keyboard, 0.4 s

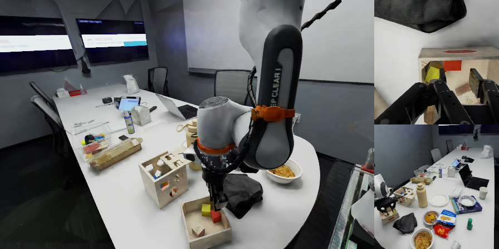R 53 457 360, 0 100 -1, 22 -1 -98, 37. Camera 542, -4 42 91, 100 9 0

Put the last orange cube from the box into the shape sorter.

> d5 f24 w1 q1 x1
